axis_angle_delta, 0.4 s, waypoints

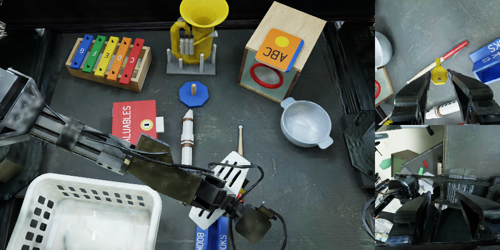R -260 -322 275, -25 1 -97, 97 2 -25, 41. L -108 -81 92, 17 -48 -86, -68 57 -45, 27. Camera -296 21 770, 45 -1 -89, -2 -100 -1

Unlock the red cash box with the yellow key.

right position: 0.0 0.0 0.0; rotation: 0.43 -0.37 0.82 0.2; gripper: 4.2
left position: 7.8 9.8 2.8; rotation: 0.69 -0.47 -0.55 28.2; gripper: 0.0
